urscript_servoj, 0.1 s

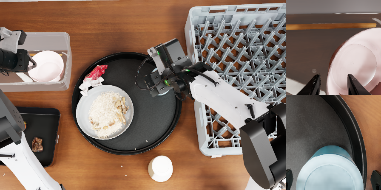R joints 29 109 74 -26 0 -1, 401 -23 76, 42 24 -87, 49 -87 0, 89. L joints 27 132 109 -57 22 27, 460 411 57, 31 -28 -91, -8 -96 27, 31. Camera 24 43 888, 36 -1 -93, -2 -100 0
servoj([0.5144, 1.9017, 1.2893, -0.4563, 0.0009, -0.0135]) # right
rq_move(14) # right
servoj([0.4643, 2.3082, 1.8941, -0.9922, 0.3879, 0.4662]) # left
rq_move(170) # left

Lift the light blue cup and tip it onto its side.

rq_move(15) # right
rq_move(168) # left
